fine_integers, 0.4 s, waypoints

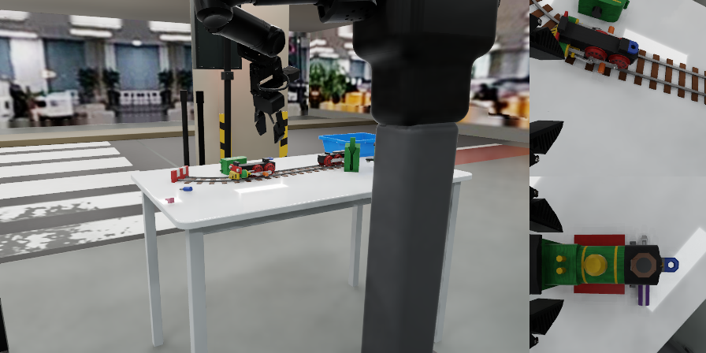R 390 -364 131, -3 -3 -100, -65 76 0, 70. L 382 208 179, 39 -29 -87, -90 -32 -30, 63. Camera -729 828 344, 86 -46 -23, -47 -88 0
38970,-36363,13088,10674,-29086,256,6950,38192,20778,17928,-24278,18239,-7960,6282

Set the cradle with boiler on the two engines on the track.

40323,-35483,13180,10286,-28033,945,6992,38201,20752,17916,-24278,18243,-7961,6260
